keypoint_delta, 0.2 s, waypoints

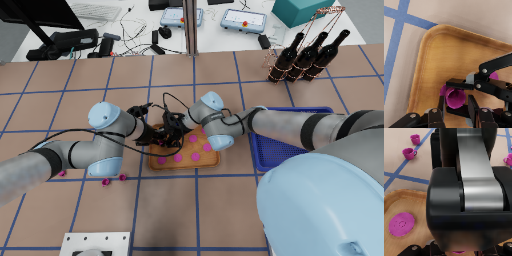R -164 677 240, -70 68 -22, -30 0 95, 35. L -169 657 234, 28 96 9, 91 -29 29, 34. Camera 697, -4 91 41, 100 5 0

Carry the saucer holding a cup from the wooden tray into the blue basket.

R500500500498500508503500491 L493493498496501499504498502
